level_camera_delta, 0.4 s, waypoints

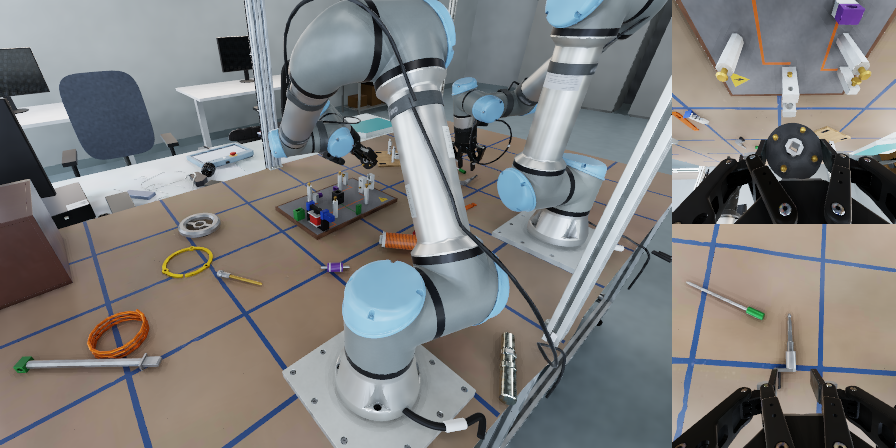R 492 499 1178, 26 96 11, 69 -10 -72, 45. L 108 445 1118, 54 70 47, -65 -1 76, 70. Camera 579, -1 54 84, 100 1 0

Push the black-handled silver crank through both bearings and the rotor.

R500501499500500500499 L500520499499499499460
